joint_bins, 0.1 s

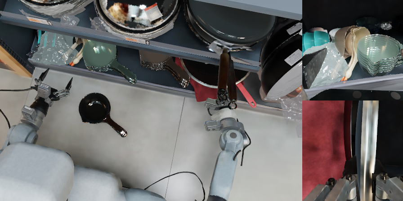R joints -67 45 23 74 -52 22 10, 585 -425 136, 94 27 -22, 21 8 97, 14. L joints 101 -73 -33 -129 -13 13 1, 427 217 240, 96 -14 -24, -15 -99 -2, 101. Camera 90 -231 1524, 23 5 -97, 22 -98 0

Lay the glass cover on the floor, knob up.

126 127 130 131 131 128 128 0 128 128 128 128 128 128 128 255
